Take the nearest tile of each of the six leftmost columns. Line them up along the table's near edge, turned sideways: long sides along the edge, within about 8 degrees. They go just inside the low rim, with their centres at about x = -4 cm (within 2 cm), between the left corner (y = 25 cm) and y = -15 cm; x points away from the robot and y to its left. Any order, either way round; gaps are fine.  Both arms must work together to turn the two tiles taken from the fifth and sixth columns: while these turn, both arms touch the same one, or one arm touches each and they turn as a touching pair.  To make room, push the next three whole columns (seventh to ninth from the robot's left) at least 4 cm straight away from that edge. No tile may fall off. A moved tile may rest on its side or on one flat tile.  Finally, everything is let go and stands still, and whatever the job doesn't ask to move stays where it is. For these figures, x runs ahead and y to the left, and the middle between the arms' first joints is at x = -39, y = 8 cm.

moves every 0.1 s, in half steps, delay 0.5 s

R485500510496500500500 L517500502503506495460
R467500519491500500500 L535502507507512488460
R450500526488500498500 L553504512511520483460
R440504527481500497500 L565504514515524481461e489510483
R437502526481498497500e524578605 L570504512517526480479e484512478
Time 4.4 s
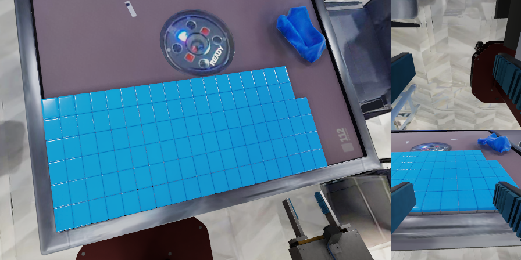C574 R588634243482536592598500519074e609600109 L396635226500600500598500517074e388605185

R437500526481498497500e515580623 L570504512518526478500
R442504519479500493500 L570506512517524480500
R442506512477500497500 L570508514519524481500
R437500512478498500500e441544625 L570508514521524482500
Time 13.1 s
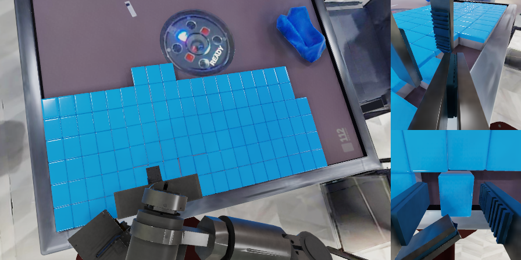C574 R506653245500600499597500523048e562595221 L508650237572532562565500424000e431631129

R503514499
R505528498
R504526497
R500520500 Le480504508
R500510500500500500492 L502498501e477504510
R500504500500500500492 L502498501
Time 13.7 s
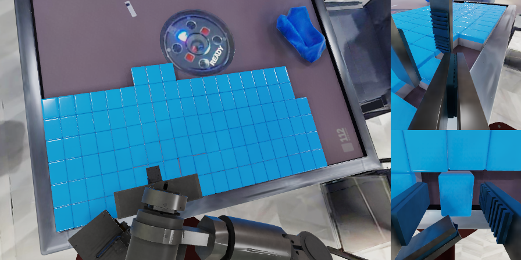C574 R506653245500600499597500523048e562595221 L508650237572531562565499424000e431631129

R500502500500500500460e506492510 L504498500
R500500500500500500460e508490511 L504498502
R500488500500500500465 L502490501
R501474498500500500465 L502482501
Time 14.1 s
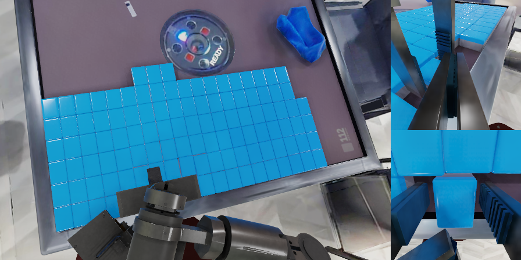C574 R506658244500600499598500522045e563597220 L508650237572531562566499425000e429631129

R502470496500500500465 L502484501e481504510
R502470496 L500488500e476504512
R501472498 L501490498
R499472497 L500494500
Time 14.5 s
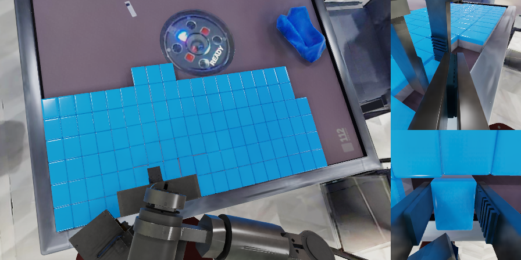C574 R506658245500600500598500522036e564596222 L508650237572531562565499424000e429631130

R501484498
R501496498
hold
hold
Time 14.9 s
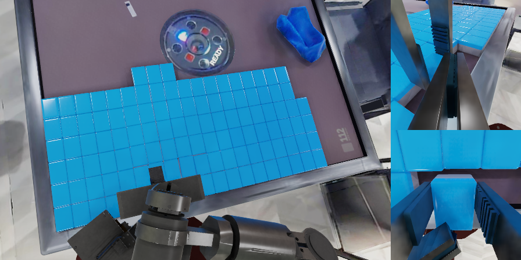C574 R507653245500600500598500522036e564594223 L508647237572532562565499424000e428631131

hold
hold
hold
hold
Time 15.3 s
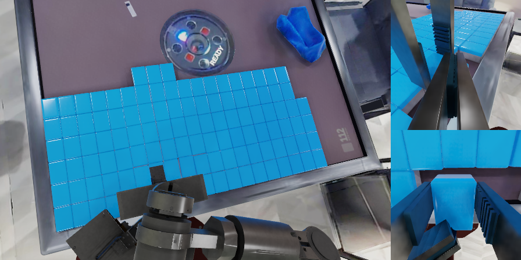C574 R507649245500600500598500521036e563593224 L509644238572530562565500424000e428631131

R504500500500524500490 L501504498
R512500499500550500490 L503504499
R520500497500574500490
R524500492500590500490 Le478502511
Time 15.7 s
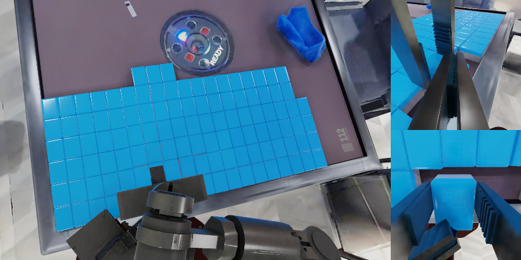C574 R507649245500600500598500521036e564593224 L509644238572530562565499424000e428631131

R523500487500594500490 Le477504513
R520500483500598500490
R516502482501596498490 L501504498
R513502480501594498490 L503504499
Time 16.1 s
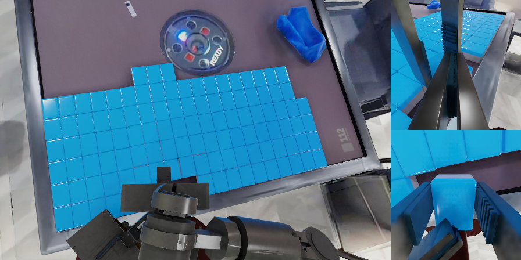C574 R509649244500600500600500494036e564595223 L509644238572529563566500425000e428631131

R508502481500576500490e502514488
R503500486500554500490e507506499
R503500495500526500490
Le487502507
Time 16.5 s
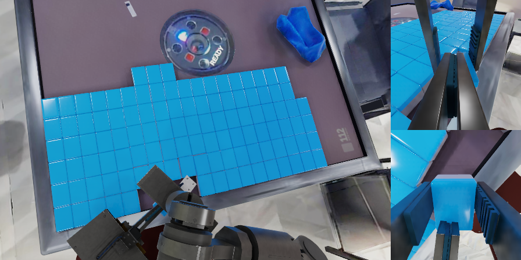C574 R514649241500600500568500427036e565601218 L509644238572529563566500424000e426632132

R502502501 L492482498e485502508
R506504501 L483462498
R539506529 L431490516499510502500
R567506558e565496541 L380528532496520503500
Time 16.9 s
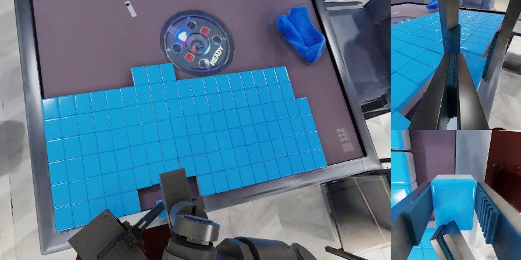C574 R516649238501600500525500403036e564604215 L509644238572530563566499425000e426632132

R552510543e557494534 L410526530500516504500
R531516523 L463524510498512504500
R513516509 L485522503499512502500
R507516504 L485522503499512502500
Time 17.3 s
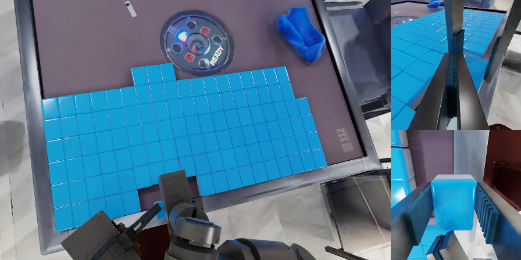C574 R516649238499600500523500403036e566605215 L505642237573532561564499423000e421631135

R502510501 L489510503498506499500
L495502502
hold
hold
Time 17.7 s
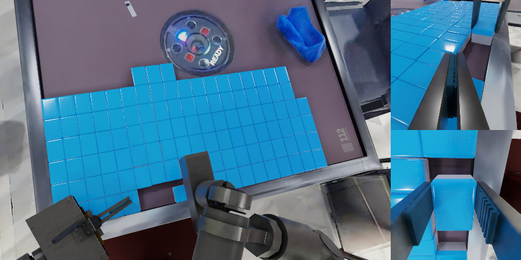C574 R525651245500600500523500403036e575605220 L491648241579534551554499416000e394627148

hold
R509508505 L498514499
R515516506 L498526499
R514518503 L499524493
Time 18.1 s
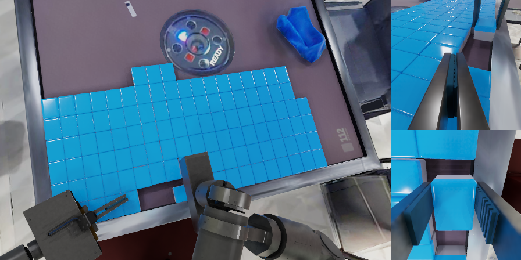C574 R526653245500600500523500403036e576606219 L489650242581534548551500414000e387623154

R511518501 L500520487
R508514502 L502510488e512510481
R504508502 L502504492e514510482
Re511494510 L512504495
